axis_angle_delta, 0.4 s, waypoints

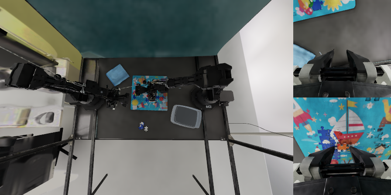R 27 -37 25, 0 0 -100, 100 -1 0, 41. L -29 230 84, 0 1 -100, -98 22 1, 35. Camera -156 -10 807, 20 2 -98, 0 -100 -2

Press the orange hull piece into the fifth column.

right position: 0.7 0.9 -0.7; rotation: 0.99 0.00 0.10 5.7; gripper: 3.0
left position: 0.0 0.0 0.0; rotation: -0.93 0.12 -0.35 0.1; gripper: 3.5
